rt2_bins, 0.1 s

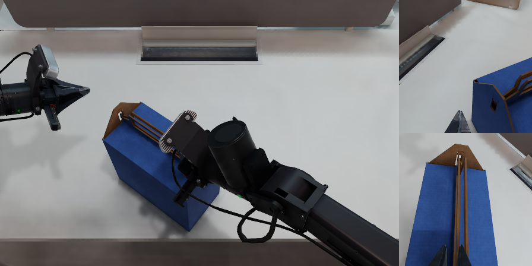R 331 45 279, 59 59 -55, 78 -59 21, 13. L 470 254 276, 44 -83 -35, -88 -47 0, 0. Camera -3 10 867, 53 1 -85, 1 -100 -1

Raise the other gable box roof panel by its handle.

0 128 128 128 128 128 128 218 128 128 128 128 128 128 255
